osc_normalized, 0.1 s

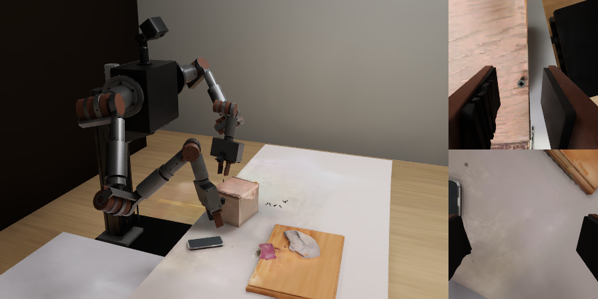R 459 -438 183, 28 3 -96, 63 -76 16, 72. L 348 -50 197, -8 -25 -96, -96 29 0, 26. Camera 940 -1679 936, -32 88 -34, 94 34 0

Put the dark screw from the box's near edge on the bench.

[0.000, 0.000, 0.000, 0.000, 0.000, 0.000, -0.99, -0.002, 0.000, -0.008, 0.000, 0.000, 0.000, 0.28]
